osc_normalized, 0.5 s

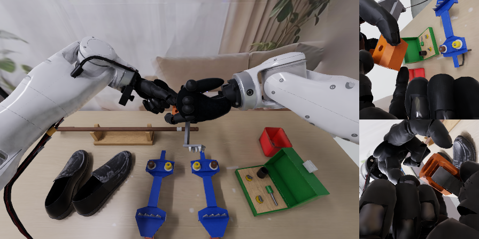R 456 -4 334, 24 39 -89, 12 -92 -37, 34, tips -17 -127 203, 5 -170 205, -4 -124 120, -5 -129 104, 21 -117 96. L 477 0 337, -67 -74 6, 40 -42 -81, 46, tips -28 130 205, -4 180 198, -4 128 108, 4 136 94, 15 128 80. Camera 161 -10 622, 70 1 -72, 0 -100 -1

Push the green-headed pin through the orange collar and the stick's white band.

[0.034, -0.026, -0.048, 0.002, 0.037, -0.076, 1.00, 0.000, 0.000, 0.000, 0.000, 0.000, 0.000, 0.000, 0.000, 0.000, 0.000, 0.000, 0.000, 0.000, 0.000, 0.000, 0.172, 0.185, -0.145, 0.164, -0.330, 0.052, -0.04, 0.000, 0.000, 0.000, 0.000, 0.000, 0.000, 0.000, 0.000, 0.000, 0.000, 0.000, 0.000, 0.000, 0.000, 0.000]
